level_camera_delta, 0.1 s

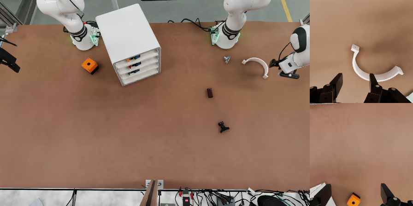R -551 520 313, 0 100 -9, -100 1 2, 89. L 718 912 553, 8 94 34, -97 0 24, 52. Camera 1049, -2 94 33, 100 2 0

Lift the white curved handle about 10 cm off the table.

L517532512502504499501
